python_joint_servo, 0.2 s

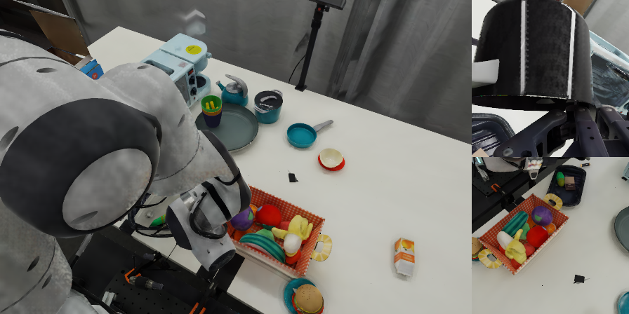R joints -14 11 2 -161 105 103 -27, 388 159 185, 45 87 -19, 79 -29 54, 8. Camera 72 -255 871, 53 28 -80, 47 -89 0
arm.servo_j([-0.246, 0.197, 0.038, -2.816, 1.824, 1.796, -0.475])
arm.gripper.move(0.008)

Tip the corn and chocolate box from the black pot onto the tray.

arm.servo_j([-0.227, 0.148, 0.045, -2.814, 1.809, 1.846, -0.478])
arm.gripper.move(0.000)
